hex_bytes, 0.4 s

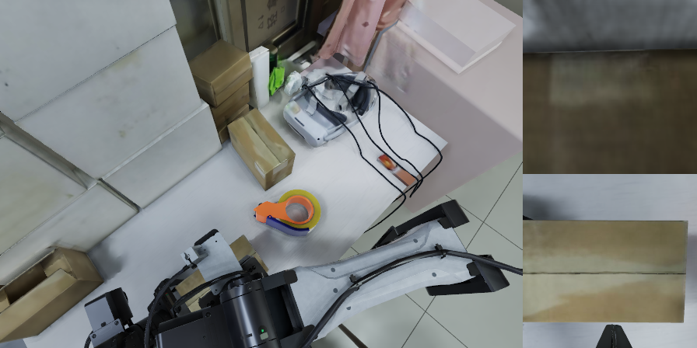R -53 528 34, -23 92 32, 78 -2 63, 0. L -143 694 -2, 56 70 44, -61 0 79, 95. Camera 750, 0 91 41, 100 0 0

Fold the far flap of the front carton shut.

805807804800800800FFF8008008008008008001A5
